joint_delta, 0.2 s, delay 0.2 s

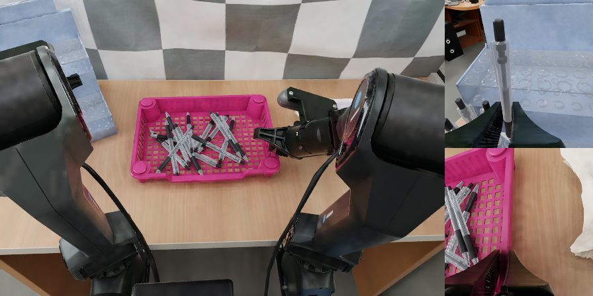R joints -21 78 -18 66 31 -73, 240 -132 44, 50 34 -80, 4 -93 -37, 7. L joints 27 80 -26 -13 -26 13, 312 355 142, 75 53 -40, 56 -83 -4, 9. Camera -192 1 581, 62 -3 -78, -2 -100 2

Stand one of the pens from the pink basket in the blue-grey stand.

R501504501491501508494 L488519504464468528494
